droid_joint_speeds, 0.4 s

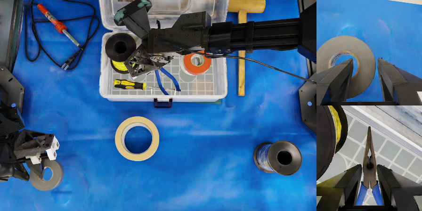R joints -9 34 -7 164 -59 -124, 125 24 31, 24 6 -97, 53 -85 8, 17. L joints -15 -21 67 -62 44 111, -178 294 84, -66 -10 -74, -17 99 1, 23. Camera -140 11 678, 21 0 -98, 1 -100 0

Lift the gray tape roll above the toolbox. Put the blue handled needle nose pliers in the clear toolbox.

[0.01, 0.00, 0.00, -0.02, 0.00, 0.02, 0.50, 0.00, 0.00, 0.00, 0.00, 0.00, 0.00, 1.00]
